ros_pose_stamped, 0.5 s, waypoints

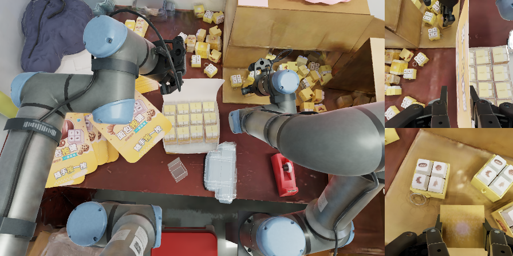R 579 -231 33, 42 17 -89, 37 -93 0, 42. L 419 49 340, 31 -39 -87, -95 -13 -29, 25. Camera 20 -16 968, 36 2 -93, 8 -100 1
right_pose: {position: {x: 0.5791, y: -0.2305, z: 0.0325}, orientation: {x: -0.955, y: -0.186, z: -0.228, w: 0.043}}
right_gripper: {position: 0.0420}
left_pose: {position: {x: 0.4191, y: 0.0488, z: 0.3400}, orientation: {x: 0.706, y: -0.659, z: 0.255, w: 0.035}}
left_gripper: {position: 0.0254}

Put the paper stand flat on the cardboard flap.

right_pose: {position: {x: 0.5783, y: -0.2304, z: 0.0287}, orientation: {x: -0.955, y: -0.187, z: -0.227, w: 0.043}}
right_gripper: {position: 0.0419}
left_pose: {position: {x: 0.4191, y: 0.0487, z: 0.3401}, orientation: {x: 0.707, y: -0.659, z: 0.255, w: 0.036}}
left_gripper: {position: 0.0257}
